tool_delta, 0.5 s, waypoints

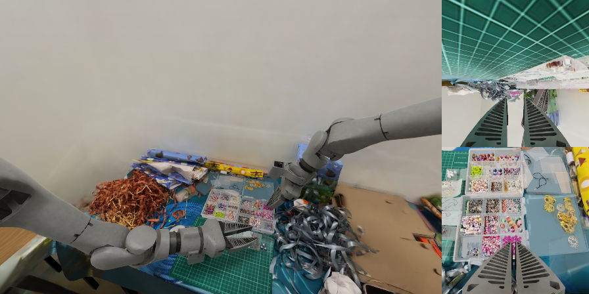R 203 597 482, -33 94 10, 29 0 96, 5. L 101 562 340, 91 29 28, -30 0 95, 33. Base. Camera 622, 0 54 84, 100 0 0

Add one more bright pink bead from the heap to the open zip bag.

R519497459500501499495 L500500500500500500496 B500500500
